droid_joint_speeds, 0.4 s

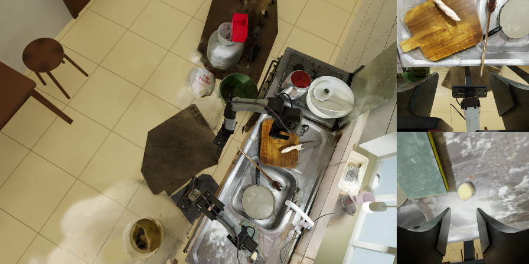R joints -11 108 69 -40 3 6, 335 -302 58, 18 -8 -98, -30 -95 2, 43. L joints 11 85 111 -88 5 9, 270 271 355, 48 0 -88, 1 -100 0, 87. Camera 111 -330 1638, -16 28 -95, 87 49 0

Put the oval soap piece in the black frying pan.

[-0.01, 0.01, 0.01, 0.00, 0.00, -0.04, 0.49, 0.00, 0.00, 0.00, 0.00, 0.00, 0.00, 0.00]
